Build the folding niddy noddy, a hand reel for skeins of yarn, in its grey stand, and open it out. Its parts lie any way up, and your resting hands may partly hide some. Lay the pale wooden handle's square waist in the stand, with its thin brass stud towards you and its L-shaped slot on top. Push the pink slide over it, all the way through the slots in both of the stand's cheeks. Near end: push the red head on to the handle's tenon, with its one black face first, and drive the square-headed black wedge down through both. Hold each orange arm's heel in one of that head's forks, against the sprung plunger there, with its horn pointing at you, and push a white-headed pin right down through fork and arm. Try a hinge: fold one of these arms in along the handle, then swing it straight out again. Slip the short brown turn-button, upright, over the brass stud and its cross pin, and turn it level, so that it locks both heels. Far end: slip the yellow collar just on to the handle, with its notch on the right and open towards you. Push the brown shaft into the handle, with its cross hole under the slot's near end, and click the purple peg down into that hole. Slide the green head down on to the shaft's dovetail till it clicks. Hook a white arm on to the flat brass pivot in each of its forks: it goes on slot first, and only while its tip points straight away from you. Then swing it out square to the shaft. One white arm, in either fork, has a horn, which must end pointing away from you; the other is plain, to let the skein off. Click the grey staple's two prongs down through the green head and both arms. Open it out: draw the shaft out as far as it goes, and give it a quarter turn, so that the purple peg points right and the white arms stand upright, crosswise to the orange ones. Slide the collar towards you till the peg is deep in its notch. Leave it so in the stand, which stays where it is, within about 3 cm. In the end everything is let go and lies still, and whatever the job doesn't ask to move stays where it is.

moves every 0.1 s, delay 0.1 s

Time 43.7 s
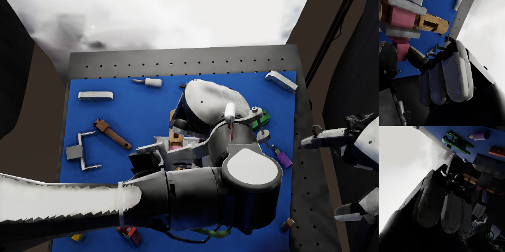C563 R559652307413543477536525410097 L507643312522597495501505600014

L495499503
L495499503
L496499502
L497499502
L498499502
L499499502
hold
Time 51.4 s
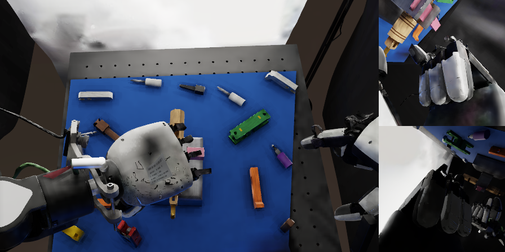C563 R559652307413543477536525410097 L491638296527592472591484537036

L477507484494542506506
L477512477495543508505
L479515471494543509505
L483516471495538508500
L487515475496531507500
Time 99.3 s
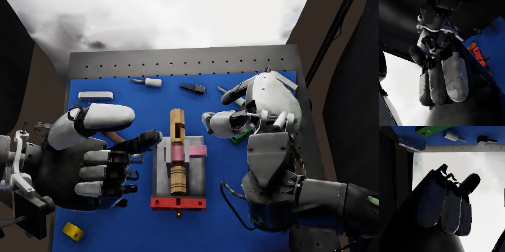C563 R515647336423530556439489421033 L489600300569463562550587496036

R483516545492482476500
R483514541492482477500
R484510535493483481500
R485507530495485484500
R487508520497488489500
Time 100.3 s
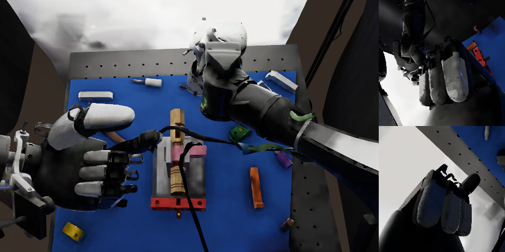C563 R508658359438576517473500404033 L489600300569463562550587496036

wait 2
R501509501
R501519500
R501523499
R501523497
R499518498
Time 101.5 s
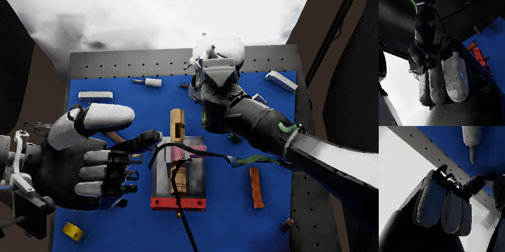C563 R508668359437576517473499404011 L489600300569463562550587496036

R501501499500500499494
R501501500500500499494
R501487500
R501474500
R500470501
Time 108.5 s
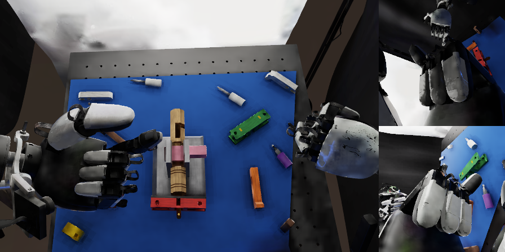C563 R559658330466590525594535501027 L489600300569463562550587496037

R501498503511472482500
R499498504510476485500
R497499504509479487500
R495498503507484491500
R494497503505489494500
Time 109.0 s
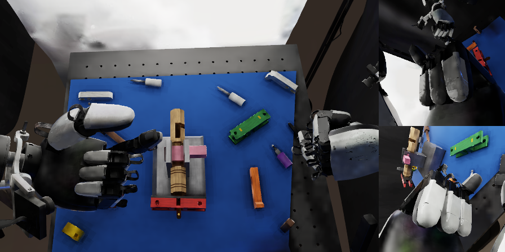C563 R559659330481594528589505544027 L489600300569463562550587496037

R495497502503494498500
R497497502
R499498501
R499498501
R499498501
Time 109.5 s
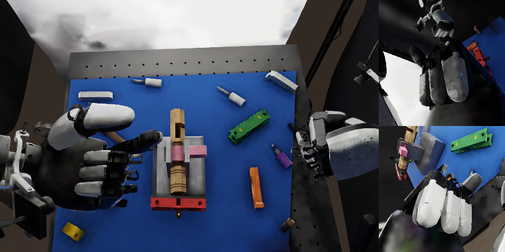C563 R558659330482594530586500551027 L489600300569463562550587496037

R499498501
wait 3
R500510499
R500521499
R500526497
R499526496
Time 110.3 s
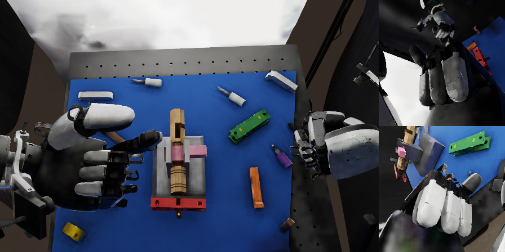C563 R558661331481593531586500551027 L489600300569463562550587496037

R498521497
R499517498
R500510498498500500471
R500505498498499500471
R500502500499500500483
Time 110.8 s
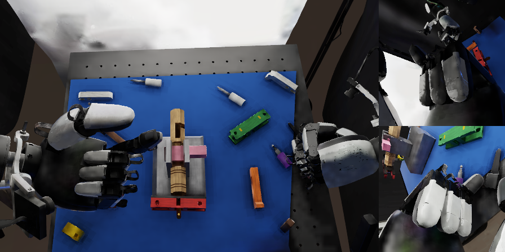C563 R558669330481594530585500552015 L489600300569463562550587496037

R500501500500500499494
R500501500500500499494
R501501500500500500494
R502489500
R501477500500501499494
R502471501
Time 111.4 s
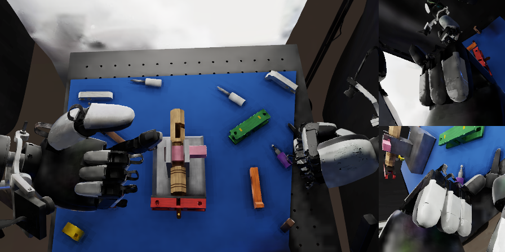C563 R557668330482594528585501552011 L489600300569463562550587496037

R504468504
R505479504
R505490503
R503497501
hold
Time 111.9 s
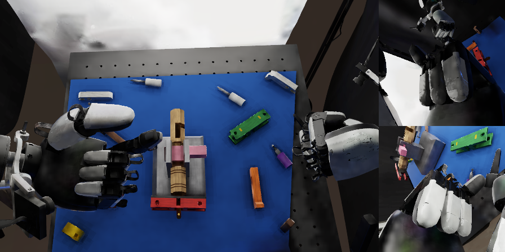C563 R558659330482594529586500551011 L489600300569463562550587496037

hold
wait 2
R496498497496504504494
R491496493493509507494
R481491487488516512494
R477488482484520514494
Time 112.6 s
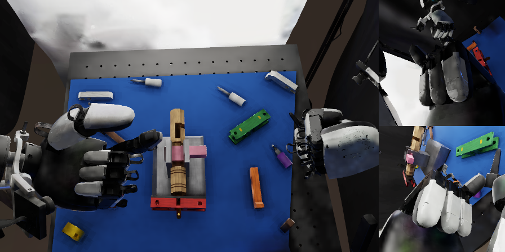C563 R554658329478594525590510543011 L489600300569463562550587496037

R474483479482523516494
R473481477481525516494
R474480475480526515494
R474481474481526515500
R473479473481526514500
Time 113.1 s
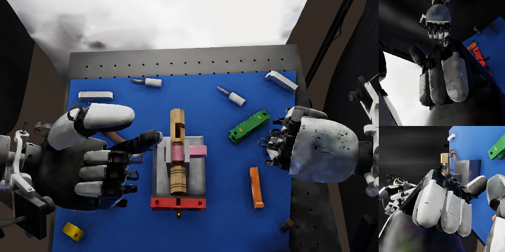C563 R541649320458591508591542496000 L489600300569463562550587496037

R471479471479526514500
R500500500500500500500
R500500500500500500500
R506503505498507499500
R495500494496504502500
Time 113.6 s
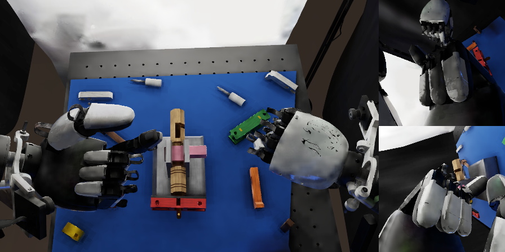C563 R536645316451587506582548469000 L489600300569463562550587496037

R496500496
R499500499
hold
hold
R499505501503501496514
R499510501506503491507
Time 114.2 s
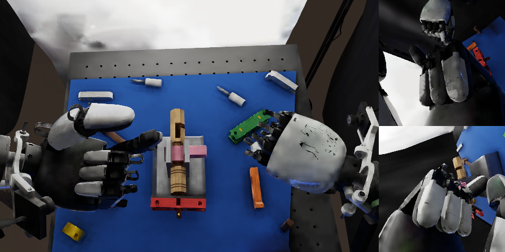C563 R535645315451587506582548468000 L489600300569463562550587496037

R498516500509505485507
R496519498510506481507
R496523496508506479513
R495523495506505479511
R494521495505504481513
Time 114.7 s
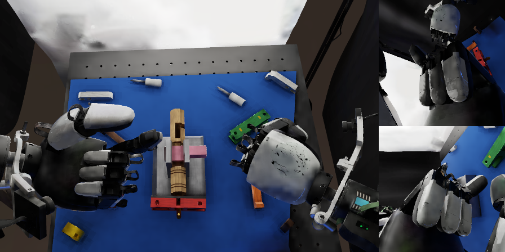C563 R538651318483594531590527467008 L489600300569463562550587496037

R493520496504502483510
R495520496503501486508
R497519497502501487506
R498516498501501491505
R497515498500500494505
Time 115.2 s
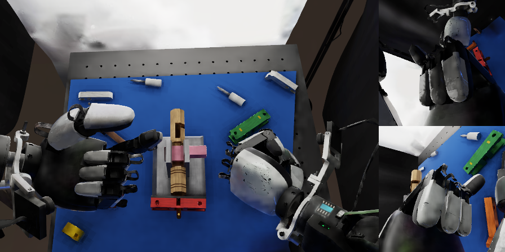C563 R538658319512590542594504465015 L489600300569463562550587496037

R497509499501500497500
R499506498
R498503498
hold
hold
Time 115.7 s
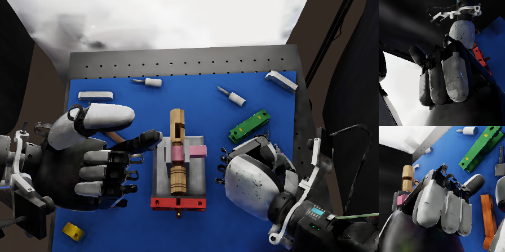C563 R537661319515589542594501465016 L489600300569463562550587496037

R500510501
R501519503
R501520505
R500517506
R499509509
R499504510
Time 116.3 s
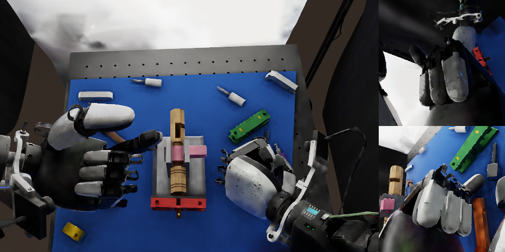C563 R538668321515590542593501464016 L489600300569463562550587496037

R500502509
R501502508
R500501505500500499482
R500501502500500499482
R499501500499500500492
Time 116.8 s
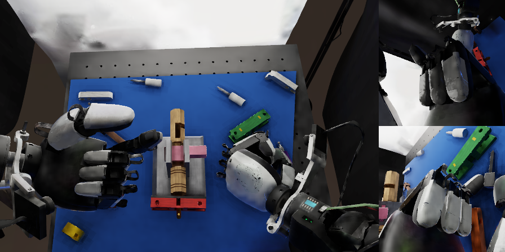C563 R539669324516589542593500464012 L489600300569463562550587496037

R499500500500500500493
R499500500500500500493
R500489499
R501477499
R501471501
R504470504
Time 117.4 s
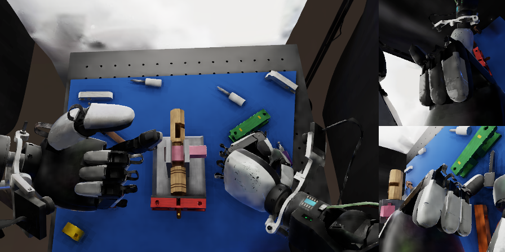C563 R537665323516590541594500465012 L489600300569463562550587496037

R505481503
R505491502
R503497501
R502498501
R501498501
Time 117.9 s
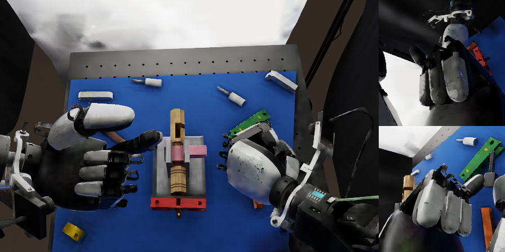C563 R538660324516590542593500464012 L489600300569463562550587496037

R501498501
R501498501
R501499500
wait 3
R496496498494500501493 L495511495497499504500
R493492497488500501493 L490522490494498508500
R488483493480498502493 L482539481490496514500
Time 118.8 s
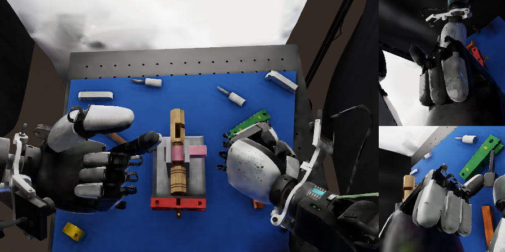C563 R538659323516592536593498464012 L488603299570467564548588494037

R485478488474496504493 L476549475486494517500
R482476482470494505493 L471556470484494520500
R480477479468492505493 L470557469483493521500
R481477482467491504493 L473551473485493519500
R482477484467491503493 L477544475487495517500
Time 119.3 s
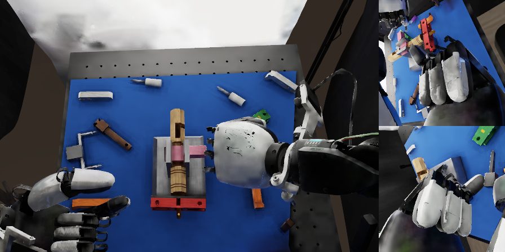C563 R530651314509599488596488476012 L477627287567506574522594473037

R478474486468491501493 L483532482490496512500
R475472487467491500493 L488523486493498508500
R468467489467493500493 L494512493497499504500
R462464488466495500493 L498504498
R450465484468496501493
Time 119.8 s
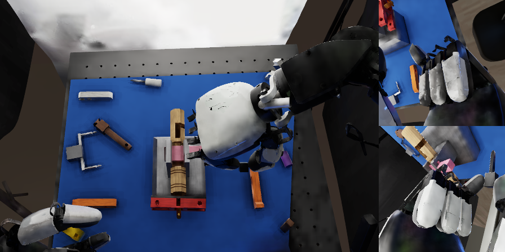C563 R522638305512575435598480494012 L471640280561526575508592461037

R442467480470498501493
R444481478476501502493
R450494479483502504493
R470508486491502503493
R488519494497500500493
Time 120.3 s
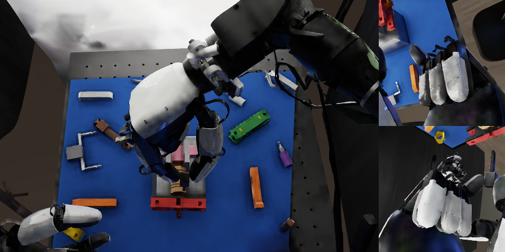C563 R500626296507542410599483500012 L471640280561526575508592461037

R498515499
R499507500
R498502500
R498501499
R498500499
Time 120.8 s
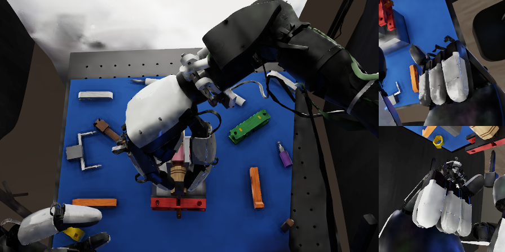C563 R500631295507541409598482500012 L471640280561526575508592462037

R498500499
hold
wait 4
R500501500498500500493
R501501500495499500493
R501502501494499500493
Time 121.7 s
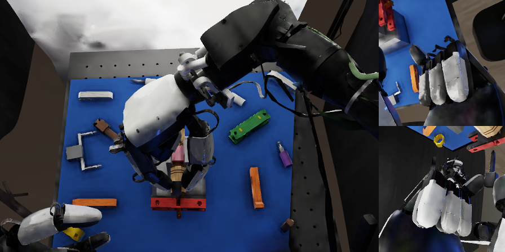C563 R499631295507540408598483500012 L471640280561526575508592462037

R500503500494499499493
R499502500495499499493
R499501499495499500493
R500501499496499500493
hold
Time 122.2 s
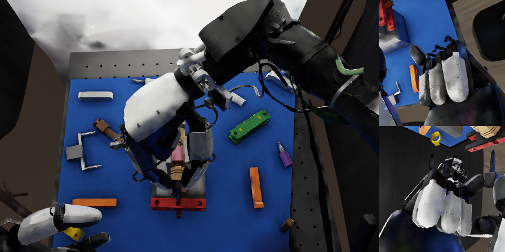C563 R499631296508532406598482502012 L471640280561526575508592462037

hold
hold
hold
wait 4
L506503500499493501500
L513506500499487501500
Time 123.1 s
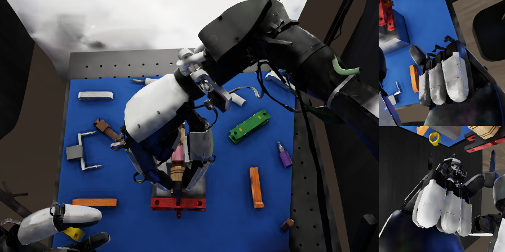C563 R499631296509531405598482503012 L471640281559526576509592462037

L525508497499481498493
L532511495498475497493
L535513493497472493489
L538513490498472489491
L533516490497472485487
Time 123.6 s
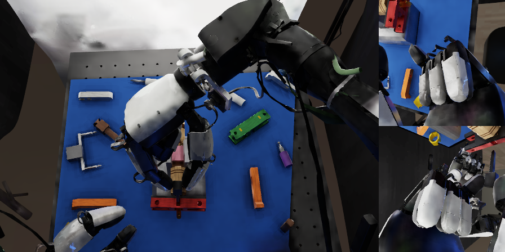C563 R499631296509531405598482503012 L480644283522526594529590468032

L533516490498473482491
L529514490498475478488
L529510488500478476491
L525507487498479474493
L522505487496479472500
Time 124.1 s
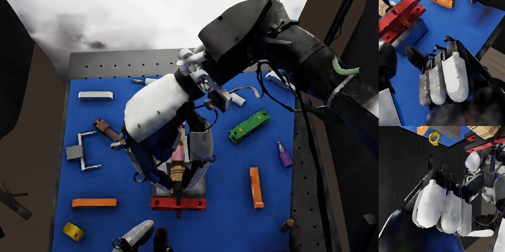C563 R499631296509531405598482503012 L491650282485527595567574490016

L520501488497481473500
L517499489497482473500
L515498493497487477500
L513497497497490481500
L507498507499495490500
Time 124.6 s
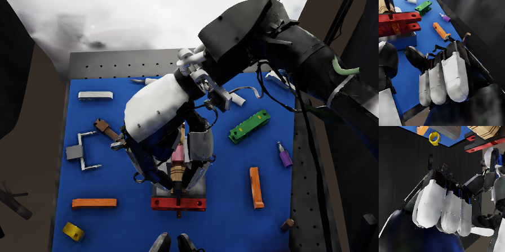C563 R499631296509531405598482503012 L498649279472541587591539511014

L503500516500498497500
L500501513
L498500507
hold
hold
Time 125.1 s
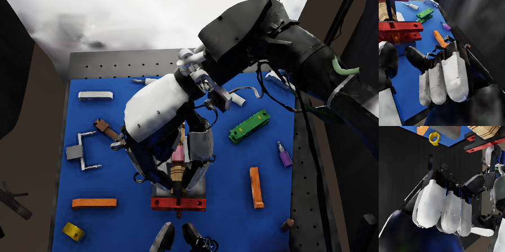C563 R499631296509531405598482503012 L499648283471542586593533515014

hold
R500499501503500500493 L500502506
R500499502506500500493 L500502513499501500500
R500499502507499500493 L499501515
R501498503506500500493 L498499514
R501498503506500500493 L498499511
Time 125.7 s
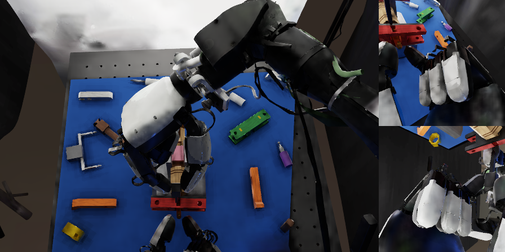C563 R498632295510535407598481504012 L499649286472544585593533513014

R502499502506500500493 L499499509
R502499502506500500493 L499500508
R502499502506500500493 L498500509
R501499502506500500493 L497499508
R501499502506500500493 L497499507
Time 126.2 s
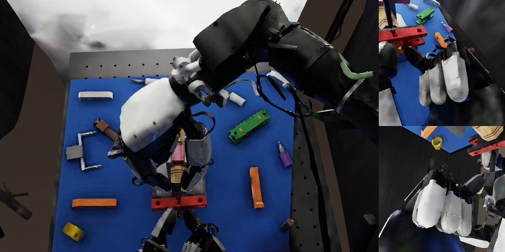C563 R499632295511543411598481503012 L499649289474545585594533512014

R501499502504500500493 L497499505
R501498502 L497499505
R501499503 L497499505
R501499503 L497499505
R501499502 L497499504
L497499504
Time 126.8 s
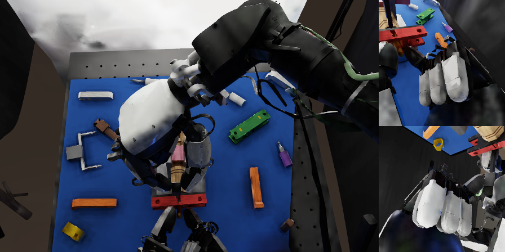C563 R499632295512547412598481503012 L499649289474545586594533511014

L498500503
L498500503
L498500503
L498500503
L498499503
L498499502
L498500502
L498500502
L498500502
L498500502
L498500502
R500501499498500500493 L498499502
R500503498496499500493 L498499502
R500504498496498500493 L498500502
R500504499496498500493 L498500502
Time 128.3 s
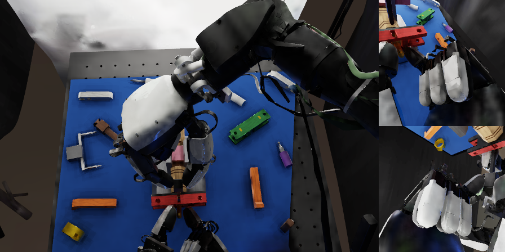C563 R499632297511546412598481502012 L499650290474544586594533511014

R498504498497499500493 L498499502
R497505499 L498500502
R498506499 L498500502
R499506499 L498500502
R499506498 L498499502
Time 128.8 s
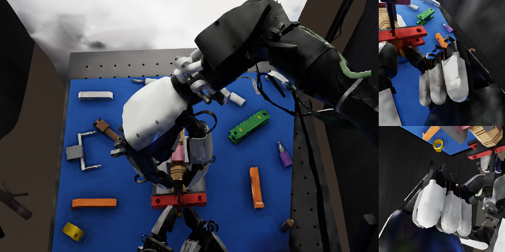C563 R499633297512544411598481504012 L499650290474544586594534511014

R499507498 L498499502
R500508499 L498500502
R500510499 L498500502
R500507499 L498499502
R500504499 L498499502
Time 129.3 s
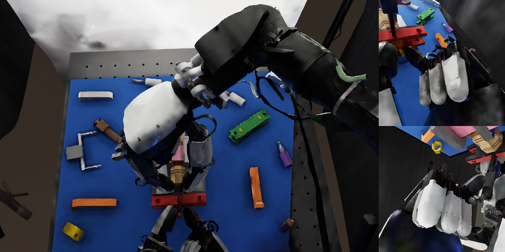C563 R499636296512543411598482504012 L499650290474544586594534511014

R500502499 L498500502
L498500502
L498499502
L498499501
L498500502
L498500502
L498499501
L498499501
L498500502
L498500501
L498499501
L499499495
L500499489
